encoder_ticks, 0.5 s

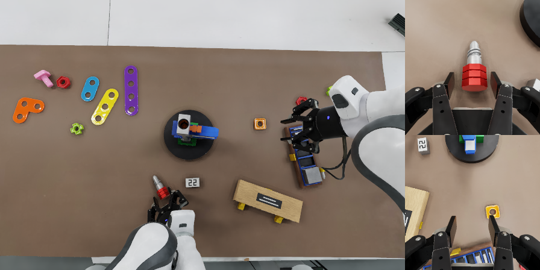R joints 5 2 1 -114 30 117 -90, 562 -241 202, 1 44 -90, 99 -9 -4, 49. L joints -41 -2 -16 -146 55 132 -129, 361 133 27, 52 35 -78, 55 -83 0, 58. Camera 459 9 765, 16 -2 -99, 0 -100 2
2103,2069,2062,755,2384,3376,1024,49,1586,2029,1866,383,2677,3548,575,58

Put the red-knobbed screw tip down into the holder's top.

2103,2069,2062,755,2384,3376,1025,48,1588,2045,1870,391,2685,3551,569,58
